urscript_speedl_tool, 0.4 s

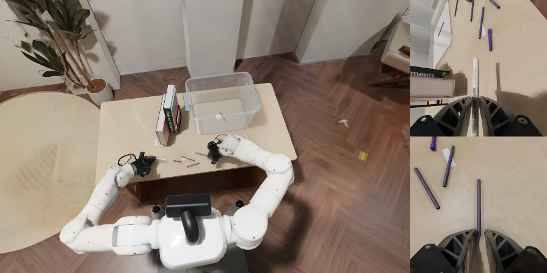R 14 1346 595, -50 85 16, 30 0 95, 17. L -300 1295 553, 54 58 61, -11 77 -63, 8. Camera 1360, 0 88 47, 100 0 0

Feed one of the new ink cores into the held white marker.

speedl(in_tool([-0.005, 0.002, 0.012, 0.00, 0.00, 0.00]), a=5) # right
rq_move(206) # right
speedl(in_tool([0.000, 0.000, 0.000, 0.00, 0.00, 0.00]), a=5) # left
rq_move(255) # left
